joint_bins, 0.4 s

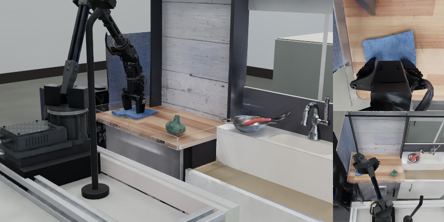R joints 28 27 13 1 44 26, 325 168 20, 6 2 -100, 1 -100 -2, 49. Camera -541 -949 387, 65 72 -26, 74 -67 0

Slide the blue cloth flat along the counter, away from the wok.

126 124 129 130 123 125 253
